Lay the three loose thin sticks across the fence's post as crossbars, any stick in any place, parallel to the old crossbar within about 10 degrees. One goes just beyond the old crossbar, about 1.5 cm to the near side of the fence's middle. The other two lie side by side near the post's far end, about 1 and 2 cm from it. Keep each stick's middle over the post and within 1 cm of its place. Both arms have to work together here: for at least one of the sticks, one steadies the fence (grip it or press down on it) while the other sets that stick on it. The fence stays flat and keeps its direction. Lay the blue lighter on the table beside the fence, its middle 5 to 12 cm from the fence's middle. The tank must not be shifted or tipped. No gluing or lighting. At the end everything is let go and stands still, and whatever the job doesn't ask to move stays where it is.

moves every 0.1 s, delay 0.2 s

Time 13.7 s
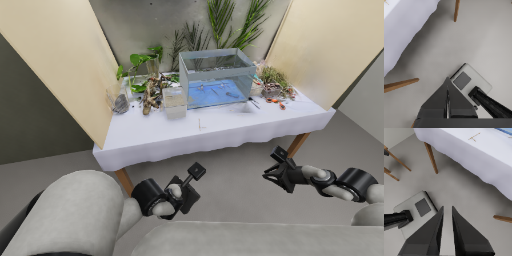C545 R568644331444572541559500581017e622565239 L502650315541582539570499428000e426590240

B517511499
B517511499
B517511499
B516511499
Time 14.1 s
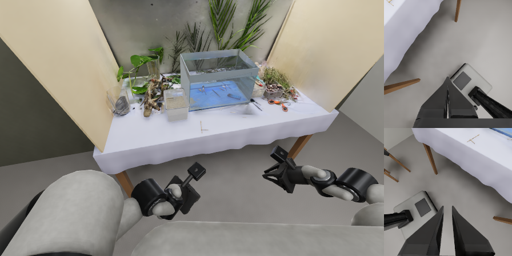C545 R565645333444572541559500581017e618566241 L499651317541582539569499428000e423591242

B516511499
B516511499
B516511499
B516511499
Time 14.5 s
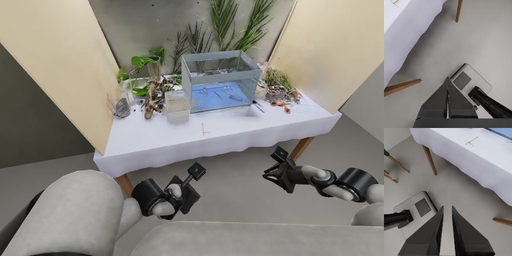C546 R569644331443572540558500581017e623565240 L503650315541582540570499429000e428590239

B516511499
B516511499
B516511499
B516511498
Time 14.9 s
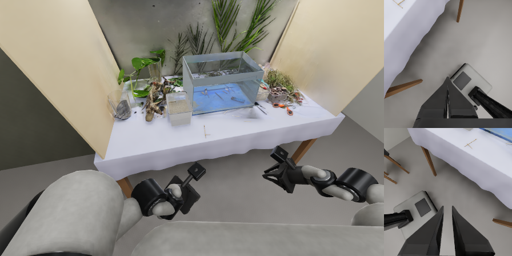C546 R570643331443572540558500581017e624564239 L504649314541582539570499429000e429589239

B516511499
B516511499
B516510499
B516510499
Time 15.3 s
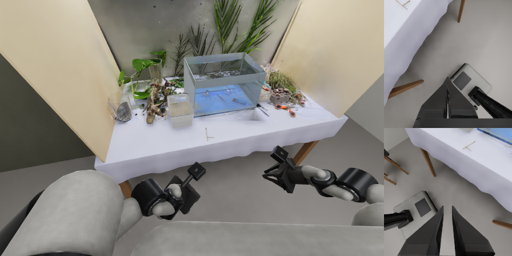C546 R571644335444572541559500581017e624564243 L505649319541582539569499428000e428590245

B516510499
B516511499
B517511499
B517511499
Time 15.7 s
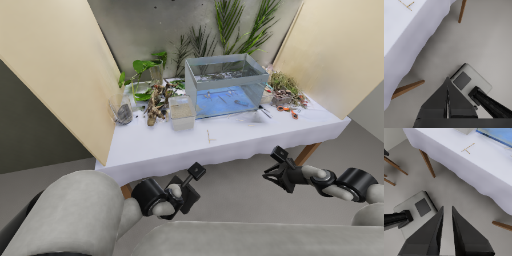C546 R569645332444572541559500581017e622566240 L503651317542582539569499428000e426591242

B517511499
B516511499
B516511499
B516511499
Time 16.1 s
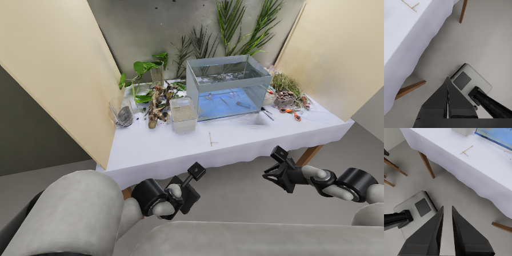C546 R569641332444572540559500581017e623562240 L503647316541582539570499428000e428587241

B516511499
B516511499
B516511499
B516511499
